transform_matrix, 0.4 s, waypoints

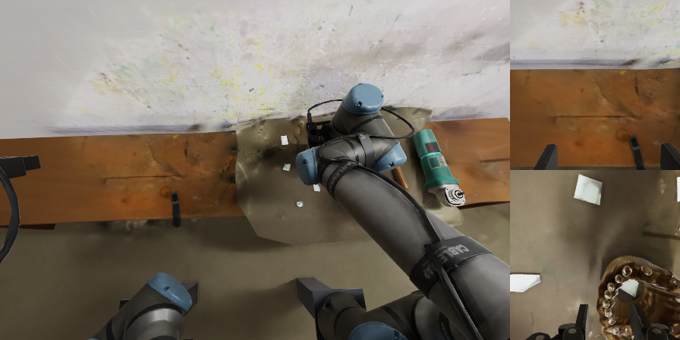R 519 -295 64, 0 0 -100, 100 -1 0, 40. L 375 355 423, 50 0 -87, 1 -100 0, 87. Camera 240 -38 736, 33 -2 -95, -4 -100 1
right matrix: 0.007 1.000 0.003 0.519 1.000 -0.007 0.002 -0.295 0.002 0.003 -1.000 0.064; gripper: 0.040
left matrix: 0.867 0.006 0.499 0.375 0.005 -1.000 0.002 0.355 0.499 0.000 -0.867 0.423; gripper: 0.087

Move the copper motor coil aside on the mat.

right matrix: 0.007 1.000 0.000 0.519 1.000 -0.007 0.001 -0.295 0.001 0.000 -1.000 0.036
